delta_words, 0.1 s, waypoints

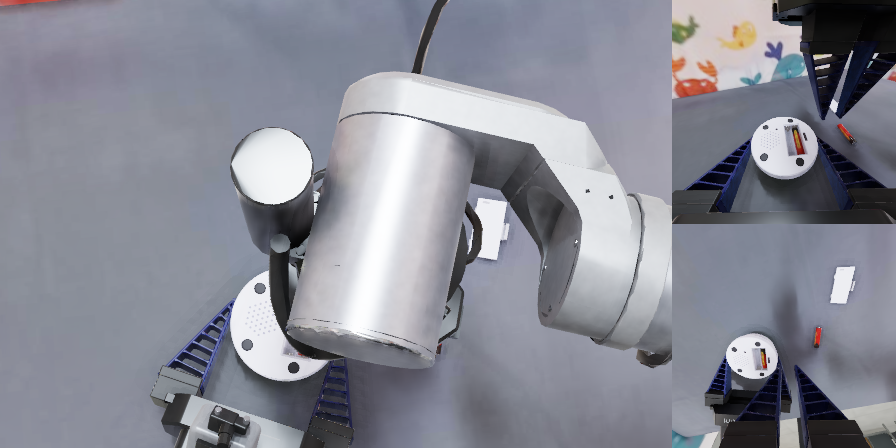R 18 675 47, -1 100 -3, 98 1 -19, 21. L -45 714 47, 30 24 92, 95 -1 -31, 88. Camera 754, -1 98 18, 100 1 0

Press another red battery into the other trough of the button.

R right 35 down 3 tipnear 1 cw 2 open 1 L right 0 tipright 1 close 13
